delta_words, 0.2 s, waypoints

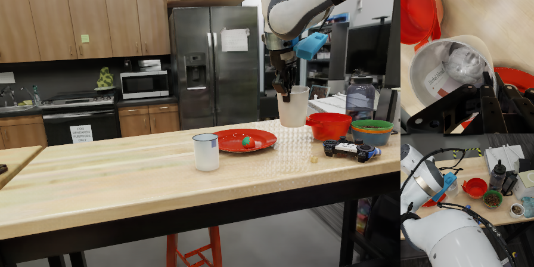R 263 139 851, 18 95 26, -61 32 -72, 8. Camera 314, -2 27 96, 100 7 0

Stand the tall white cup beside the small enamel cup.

R right 2 up 3 away 4 tipnear 1 cw 1 tipright 2 close 1
